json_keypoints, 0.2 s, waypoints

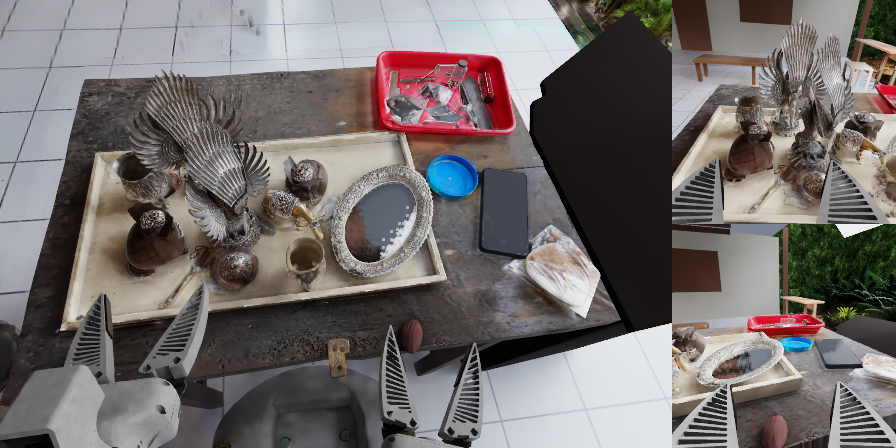R 258 -159 74, 94 -29 -20, -30 -95 0, 98. L 333 178 136, 90 2 -43, 3 -100 2, 103. Base. Camera 183 1 568, 47 -10 -87, -11 -99 5
{"right": {"points": [146.2, -124.0, 97.7, 276.1, -102.7, 73.8, 240.8, -215.5, 73.8]}, "left": {"points": [224.8, 175.6, 187.6, 335.0, 116.4, 137.5, 331.3, 239.0, 134.7]}, "base": [0.0, 0.0, 0.000]}

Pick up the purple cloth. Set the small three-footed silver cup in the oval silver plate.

{"right": {"points": [147.9, -123.1, 92.7, 271.9, -120.6, 69.1, 248.8, -195.3, 69.4]}, "left": {"points": [226.0, 155.7, 182.0, 333.2, 96.4, 130.9, 334.8, 209.7, 128.6]}, "base": [-0.2, -0.2, 0.000]}
